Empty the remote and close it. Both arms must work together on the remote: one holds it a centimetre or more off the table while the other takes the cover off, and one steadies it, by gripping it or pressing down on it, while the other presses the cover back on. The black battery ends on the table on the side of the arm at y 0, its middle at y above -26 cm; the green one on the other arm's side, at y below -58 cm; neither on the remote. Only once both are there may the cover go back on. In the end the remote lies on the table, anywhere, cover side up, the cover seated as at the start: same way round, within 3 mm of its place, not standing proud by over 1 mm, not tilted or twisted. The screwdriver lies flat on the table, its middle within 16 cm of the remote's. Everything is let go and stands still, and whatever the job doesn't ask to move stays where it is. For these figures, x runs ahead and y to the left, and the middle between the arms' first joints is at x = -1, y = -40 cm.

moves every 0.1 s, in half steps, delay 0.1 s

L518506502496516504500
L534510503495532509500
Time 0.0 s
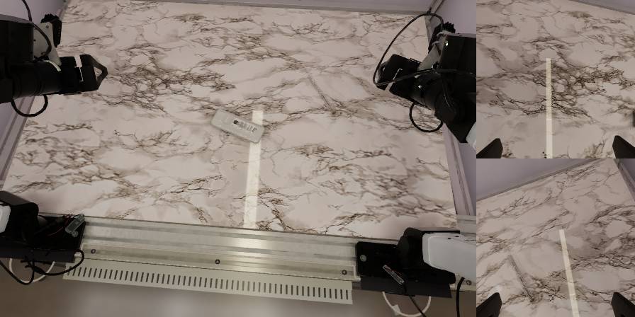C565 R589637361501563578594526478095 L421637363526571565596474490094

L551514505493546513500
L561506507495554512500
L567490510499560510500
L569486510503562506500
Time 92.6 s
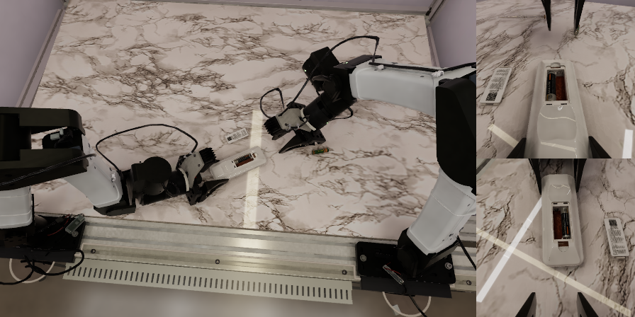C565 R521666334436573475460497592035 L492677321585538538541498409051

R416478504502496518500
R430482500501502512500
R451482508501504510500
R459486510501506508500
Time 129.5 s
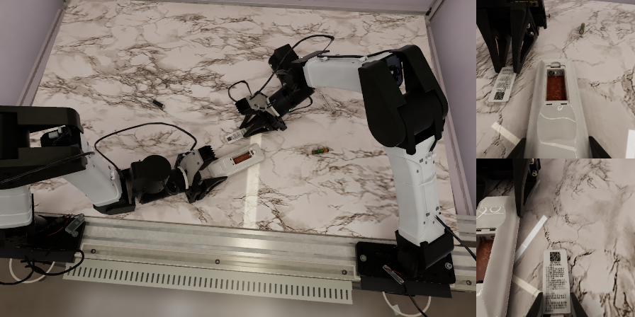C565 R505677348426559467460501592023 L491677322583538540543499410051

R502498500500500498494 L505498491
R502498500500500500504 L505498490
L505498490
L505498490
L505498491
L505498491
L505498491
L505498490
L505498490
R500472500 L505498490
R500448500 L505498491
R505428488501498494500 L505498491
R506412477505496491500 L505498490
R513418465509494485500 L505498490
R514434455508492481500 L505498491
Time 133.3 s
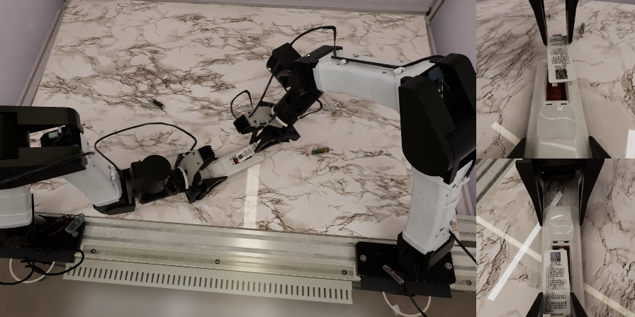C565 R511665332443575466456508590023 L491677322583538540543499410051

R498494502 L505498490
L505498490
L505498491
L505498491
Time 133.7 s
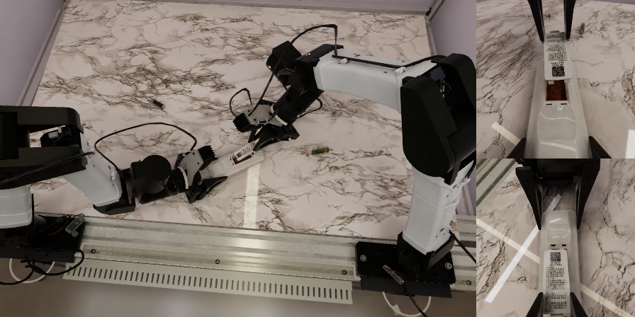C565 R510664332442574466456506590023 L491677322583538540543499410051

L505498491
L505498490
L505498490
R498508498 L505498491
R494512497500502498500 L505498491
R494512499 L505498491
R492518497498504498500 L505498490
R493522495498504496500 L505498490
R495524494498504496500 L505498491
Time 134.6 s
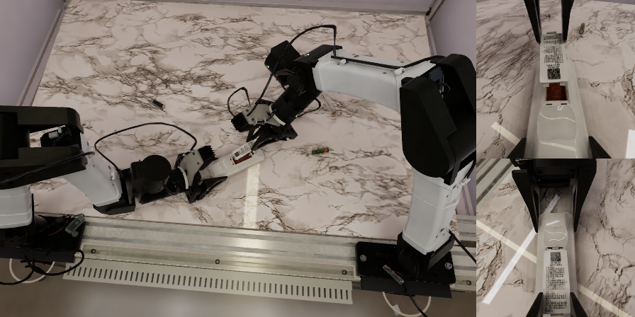C565 R508664333441574468457505590023 L491677322583538540543499410051

R499524492495504494500 L505498491
R505524490495502494500 L505498491
R507524489493502495500 L505498490
R509524487495502494500 L505498490
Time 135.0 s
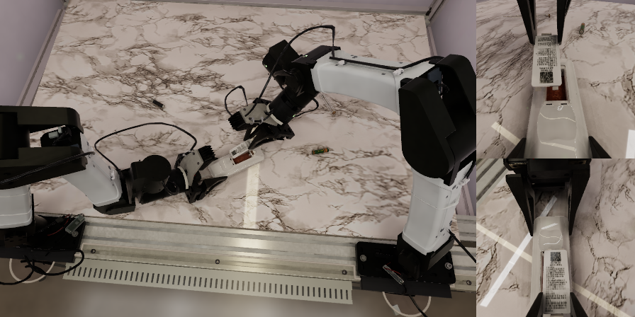C565 R507664333440574469458504591023 L491677322583538540543499410051

R509524487495502492500 L505498491
R509522489495500494500 L505498491
R504512496 L505498491
R504510500 L505498490
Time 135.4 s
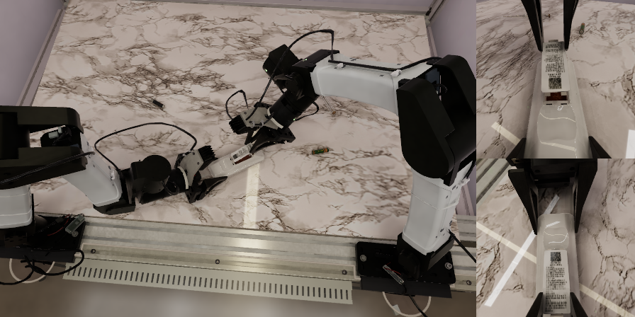C565 R508666332441574468458507591023 L491677322583538540543499410051

R504510500 L505498490
R504510500 L505498490
R502508502 L505498491
R502508502 L505498491
R502506502 L505498490
R502506500 L505498490
L505498490
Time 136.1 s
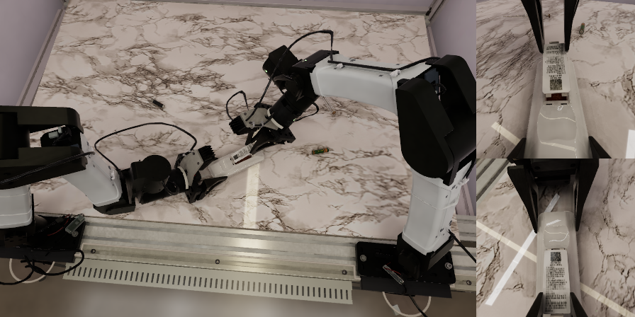C565 R508667332442575468459507591023 L491677322583538540543499410051

L505498491
L505498491
L505498491
R500508500498500498500 L505498490
R500514500496500496500 L505498490
R500518500 L505498490
R500516502 L505498491
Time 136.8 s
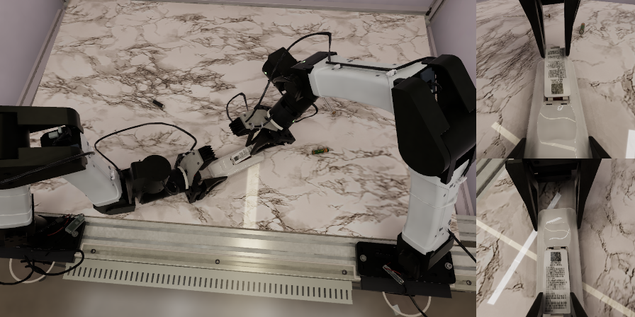C565 R508668332443575466459509591023 L491677322583538540543499410051

R498508504 L505498491
R500508504 L505498491
R496508502 L505498490
R494508503 L505498490
R492508501500498498500 L505498490
R490508501 L505498491
R490508503 L505498491
R492506505 L505498491
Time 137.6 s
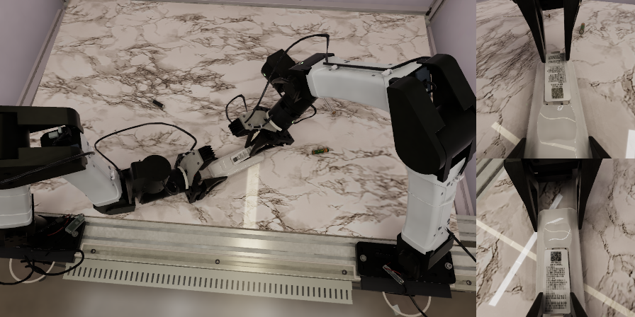C565 R508669331442574465458510590023 L491677322583538540543499410051

R491506509 L505498490
R491506511 L505498490
R489506513504500500500 L505498490
R489506513 L505498491
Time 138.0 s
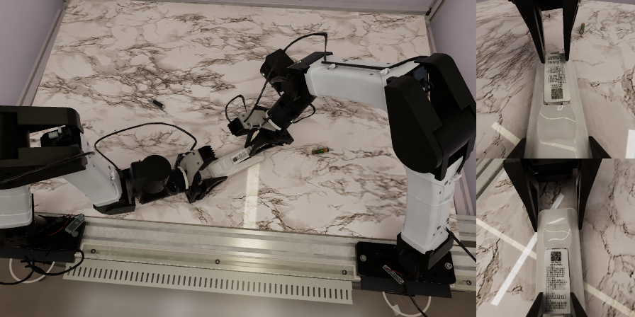C565 R508669332443574464458512590023 L491677322583538540543499410051

R489506513510500503500 L505498491
R489504511516500505500 L505498491
R492504505521500506500 L505498490
R496504498523500508500 L505498490
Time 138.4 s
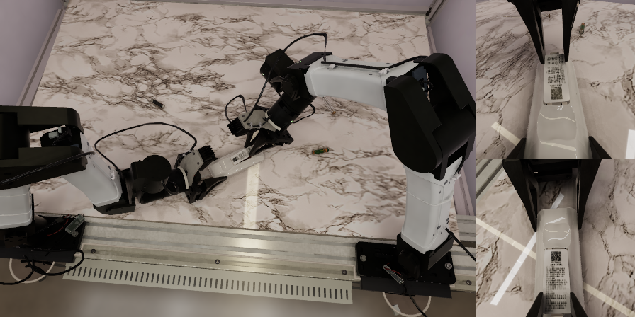C565 R508669332442574466458509590023 L491677322583538540543499410051

R496504500520500504500 L505498490
R497502494516502503500 L505498491
R501502490512502499500 L505498491
R501502490512502499500 L505498490
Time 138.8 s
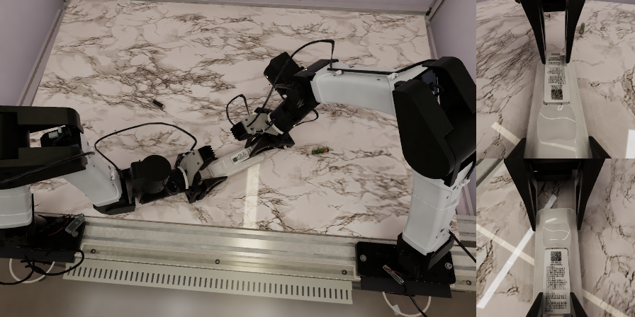C565 R508670331439574470458502591023 L491677322583538540543499410051

R499502490508500497500 L505498491
R499502488 L505498490
R495504492498500498500 L505498491
R493504495494500501500 L505498491
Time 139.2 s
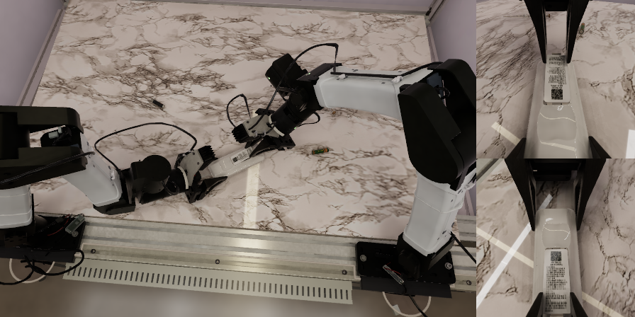C565 R508670331438574473458498591023 L491677322583538540543499410051

R492504497492500505500 L505498491
R490504497491500507500 L505498490
R490504499493500507500 L505498490
R490504497493500507500 L505498490
R490502497496498504500 L505498490
R490502497 L505498491
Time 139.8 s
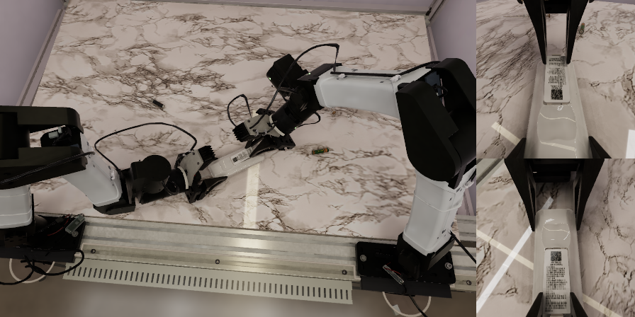C565 R508670331437572472459500591023 L491677322583538540543499410051

R490502497 L505498491
R490502497 L505498491
R490502497 L505498490
R490500497 L505498490
R492500503500500498500 L505498491
R495500509501500492500 L505498491
R493500511503500490500 L505498491
R491498513507500485500 L505498490
R491498513507500487500 L505498490
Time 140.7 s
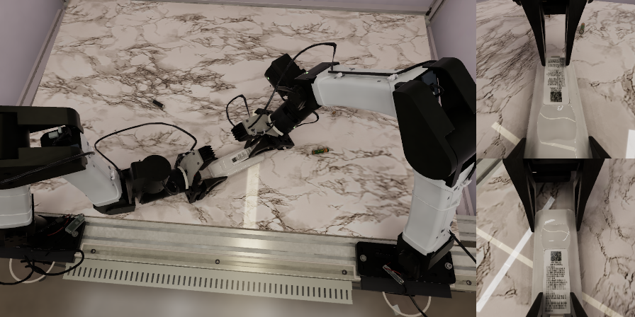C565 R507670331439573471458501591023 L491677322583538540543499410051

R493500513507500491500 L505498491
R497500506506502495500 L505498491
R498500500506502497500 L505498491
R500500498506502497500 L505498490
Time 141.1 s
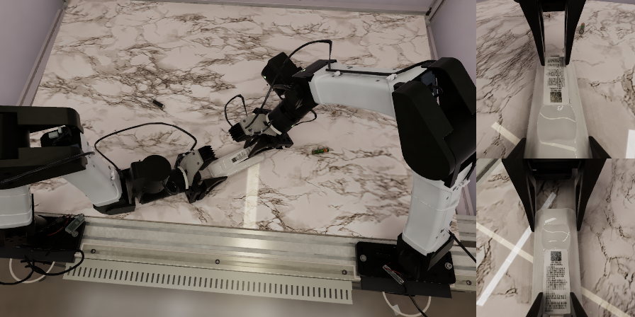C565 R507670331441575471458502591023 L491677322583538540543499410051

R501502494 L505498490
R501502490504502500500 L505498490
R497504494500502504500 L505498491
R494504497499500506500 L505498491
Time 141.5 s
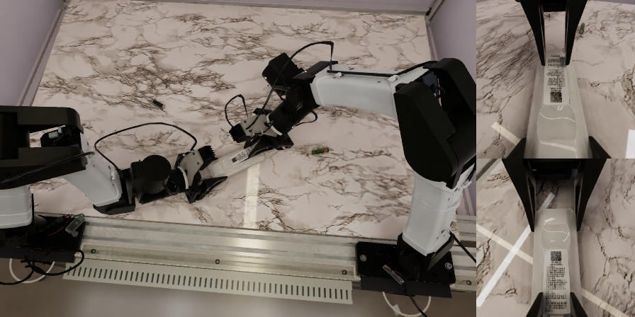C565 R507670331440575472458500591023 L491677322583538540543499410051

R494504497497500506500 L505498491
R494502497495500509500 L505498490
R494502497495500509500 L505498490
R494502497495500507500 L505498490
R493502495497500506500 L505498491
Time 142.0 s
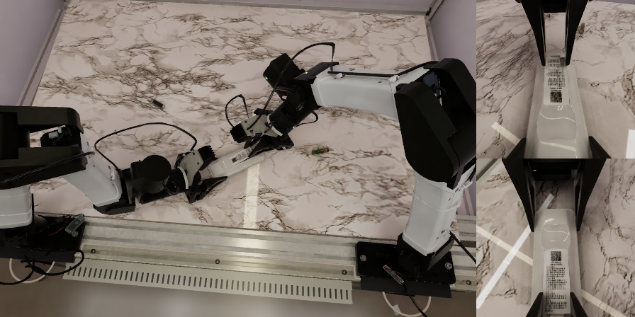C565 R507670331439574472458500591023 L491677322583538540543499410051

R493502495497500506500 L505498491
R494502497497500506500 L505498490
R494500497 L505498490
R494500497 L505498491
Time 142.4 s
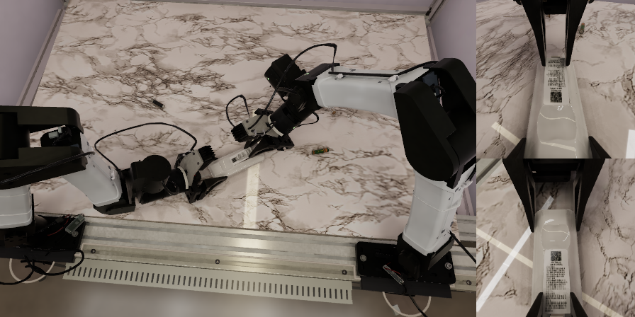C565 R507670331438573472458500591023 L491677322583538540543499410051

R494500497 L505498491
R496500500497500506500 L505498491
R498500502493500513500 L505498490
R498500502493500513514 L505498490
R498500500495498510513 L505498491
R496496498499498506511 L505498491
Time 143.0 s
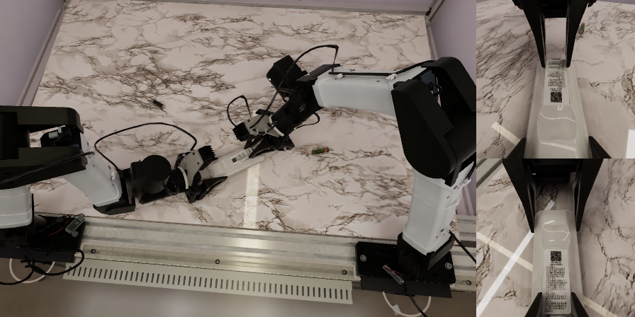C565 R507671331436570470459502591029 L491677322583538540543499410051

R498490500501498506500 L505498491
R498488500 L505498490
R498488500 L505498490
R500490500 L505498490
